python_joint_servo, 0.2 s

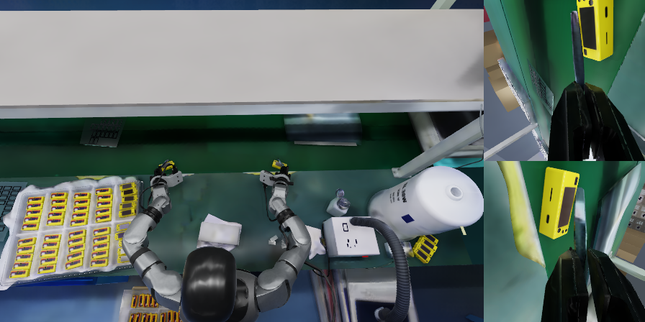R joints -57 -43 52 23 -23 43 25, 448 -248 57, 78 -26 -57, 59 -2 81, 8. L joints -75 59 -83 20 -6 44 -10, 441 284 61, 76 31 -57, -59 -4 -80, 4. Camera 50 -46 1017, 41 -2 -91, -1 -100 2
right.servo_j([-0.989, -0.749, 0.902, 0.407, -0.409, 0.744, 0.429])
right.gripper.move(0.008)
left.servo_j([-1.305, 1.024, -1.453, 0.356, -0.112, 0.761, -0.180])
left.gripper.move(0.004)

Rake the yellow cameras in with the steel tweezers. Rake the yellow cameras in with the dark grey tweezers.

right.servo_j([-0.974, -0.776, 0.906, 0.338, -0.409, 0.780, 0.466])
right.gripper.move(0.000)
left.servo_j([-1.306, 1.054, -1.455, 0.284, -0.125, 0.799, -0.198])
left.gripper.move(0.000)
